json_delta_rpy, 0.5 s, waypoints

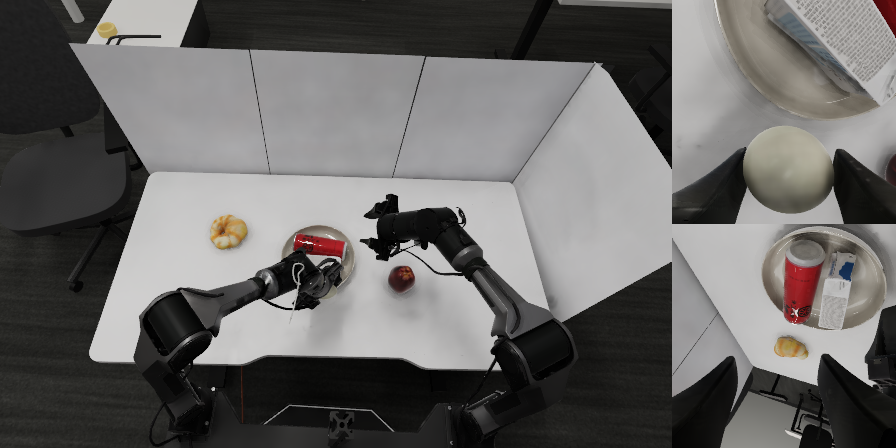R 369 -61 235, 37 51 -78, -92 12 -36, 52. L 267 34 93, 20 -20 -96, 67 -69 28, 52. Camera -83 9 994, 52 1 -85, 5 -100 2

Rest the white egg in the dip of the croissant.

{"right": {"rotation": {"roll": 0.0, "pitch": 0.1, "yaw": 0.0}}, "left": {"position": {"x": 101.4, "y": 172.9, "z": 43.9}, "rotation": {"roll": -1.4, "pitch": -10.0, "yaw": 8.4}, "grip": 0.46}}
